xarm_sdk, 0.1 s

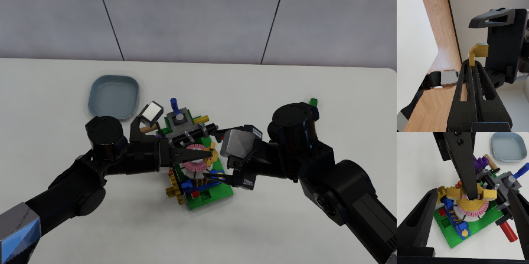R 286 -18 257, 22 83 -51, 97 -17 15, 75. L 287 1 249, 12 -99 -8, -17 -10 98, 5. Camera 71 4 894, 38 1 -93, 3 -100 0
right.set_servo_cartesian([285.5, -18.3, 256.6, 164.0, -58.0, 93.6])
right.set_gripper_position(657)
left.set_servo_cartesian([286.9, 1.3, 249.4, 94.9, -10.3, 5.9])
left.set_gripper_position(43)

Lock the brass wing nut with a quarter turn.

right.set_servo_cartesian([285.2, -15.9, 255.2, 164.1, -58.0, 93.2])
right.set_gripper_position(297)
left.set_servo_cartesian([287.3, 1.4, 249.3, 94.9, -10.3, 5.9])
left.set_gripper_position(0)
